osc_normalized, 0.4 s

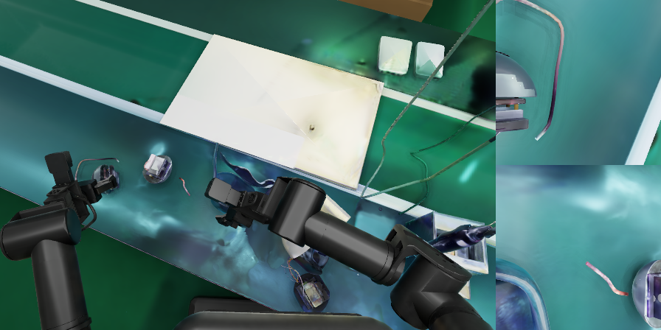R 368 98 93, 16 55 -82, 96 -28 0, 41. L 445 492 83, 63 17 -76, 26 -97 -1, 107. Camera 167 22 892, 40 2 -92, 4 -100 0

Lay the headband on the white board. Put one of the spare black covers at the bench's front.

[0.058, -0.009, -0.208, 0.005, -0.006, -0.028, 0.25, 0.078, 0.024, -0.204, -0.002, 0.012, 0.019, -1.00]
